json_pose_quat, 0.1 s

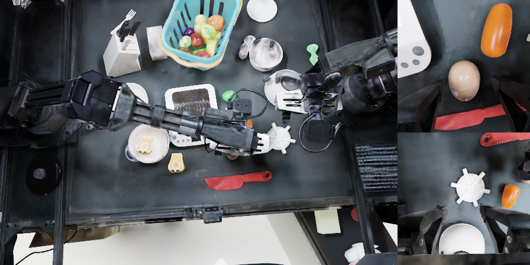R -91 -240 105, -25 3 -97, 10 100 1, 50. L -142 -80 32, 9 -3 -100, -14 -99 1, 61. Camera -266 26 828, 22 -1 -98, -7 -100 -1
{"right": {"position": [-0.091, -0.240, 0.105], "rotation": [0.125, -0.047, -0.991, -0.010], "gripper": 0.050}, "left": {"position": [-0.142, -0.080, 0.032], "rotation": [0.010, 0.996, -0.071, 0.048], "gripper": 0.061}}

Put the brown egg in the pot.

{"right": {"gripper": 0.049}, "left": {"position": [-0.143, -0.076, 0.024], "rotation": [0.003, 0.997, -0.069, 0.046]}}
